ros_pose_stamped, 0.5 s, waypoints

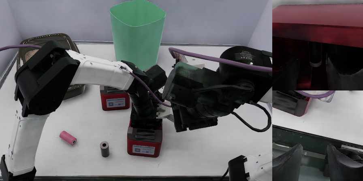R 97 -135 232, 56 12 -82, 23 -97 1, 40. L 223 -39 32, -4 -31 -95, -99 14 -1, 38. Camera -243 3 699, 69 -2 -72, -1 -100 2
right_pose: {position: {x: 0.0971, y: -0.1352, z: 0.2320}, orientation: {x: -0.947, y: -0.113, z: -0.299, w: 0.028}}
right_gripper: {position: 0.0405}
left_pose: {position: {x: 0.2233, y: -0.0395, z: 0.0316}, orientation: {x: 0.647, y: -0.746, z: 0.108, w: 0.117}}
left_gripper: {position: 0.0378}

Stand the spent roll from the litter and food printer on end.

right_pose: {position: {x: 0.0970, y: -0.1352, z: 0.2320}, orientation: {x: -0.947, y: -0.112, z: -0.300, w: 0.028}}
right_gripper: {position: 0.0413}
left_pose: {position: {x: 0.2213, y: -0.0373, z: 0.0277}, orientation: {x: 0.653, y: -0.741, z: 0.103, w: 0.116}}
left_gripper: {position: 0.0000}
